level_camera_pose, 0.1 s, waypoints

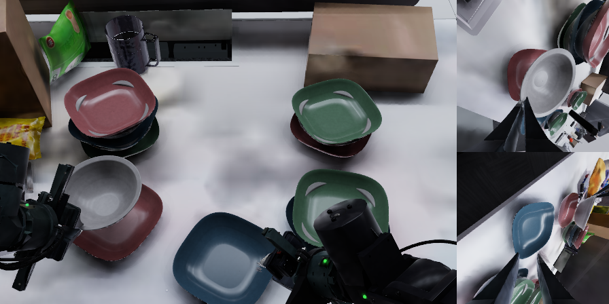R 52 629 267, -56 74 37, -65 -68 36, 30. L -228 610 325, 23 86 46, 37 -51 78, 4. Camera 708, -1 80 60, 100 2 0
R513657317444574537435432536030 L443653331523586546537449578004

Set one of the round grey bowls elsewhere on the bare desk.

R513657317444574536436433537030 L443651331523586546536449578000
